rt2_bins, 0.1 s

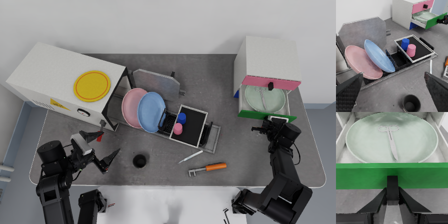R 356 -454 108, 81 -11 -58, -14 -99 0, 14. L 201 213 292, 64 -65 -41, -71 -70 0, 85. Camera -3 3 982, 42 0 -91, 0 -100 0

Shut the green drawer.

0 140 126 128 127 123 128 233 128 128 128 128 128 128 6
